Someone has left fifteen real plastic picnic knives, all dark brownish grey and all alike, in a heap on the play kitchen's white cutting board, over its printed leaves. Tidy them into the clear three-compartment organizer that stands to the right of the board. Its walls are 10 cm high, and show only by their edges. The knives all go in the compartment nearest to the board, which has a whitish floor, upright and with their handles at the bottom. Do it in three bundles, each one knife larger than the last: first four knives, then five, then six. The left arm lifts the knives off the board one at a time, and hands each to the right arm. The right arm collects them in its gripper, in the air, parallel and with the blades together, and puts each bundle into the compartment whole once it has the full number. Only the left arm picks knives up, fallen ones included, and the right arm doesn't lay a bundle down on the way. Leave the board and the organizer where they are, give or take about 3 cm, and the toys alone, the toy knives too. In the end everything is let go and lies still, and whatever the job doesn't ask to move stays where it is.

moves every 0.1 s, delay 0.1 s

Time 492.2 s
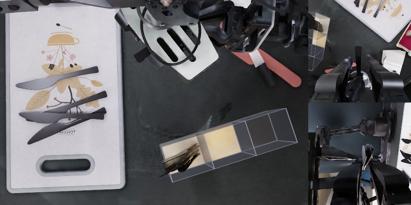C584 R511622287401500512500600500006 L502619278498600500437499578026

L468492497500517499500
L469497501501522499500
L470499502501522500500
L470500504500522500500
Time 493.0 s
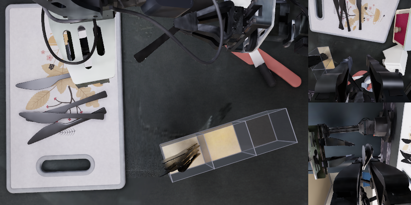C584 R511622287401500512500600500006 L482616279500600500482500598026

L471506506500521500500
L472511505500521500500
L472513504500522500500
L474517503500521501500
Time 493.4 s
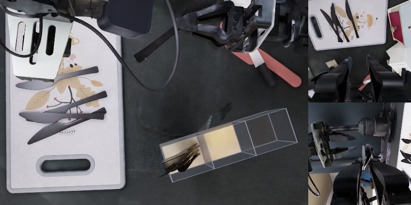C584 R511622287401500512500600500006 L472618281501600500510499600026

L476520502500521501500
L478524501500522501500
L480525500500522501500
L482527499500522501500
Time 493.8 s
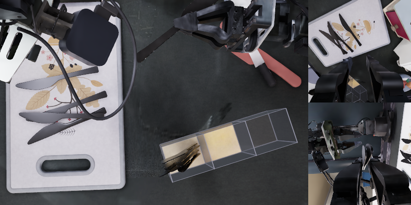C584 R511622287401500512500600500006 L464624281501600501538499593026

L483528498500521501500
L483530497500521501500
L484530496500522501500
L484530495500523502500
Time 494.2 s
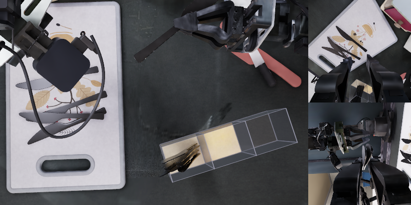C584 R511622287401500512500600500006 L459632282502600501561498579026

L483530494500523502500
L483530494500523502500
L484530494500523502500
L486532494500523502500
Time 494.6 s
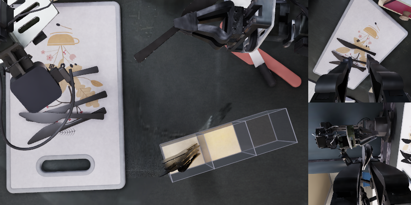C584 R511622287401500512500600500006 L454641281502600501581498558026

L488533494500522502500
L494533493500522502500
L499533493500522502500
L505533493500523503500
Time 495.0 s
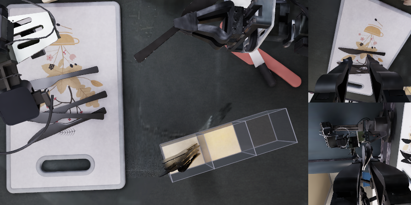C584 R511622287401500512500600500006 L452649280503600501594497534026

L510530492500523503500
L514527493500523503500
L517523493500523503500
L520518493500522501500
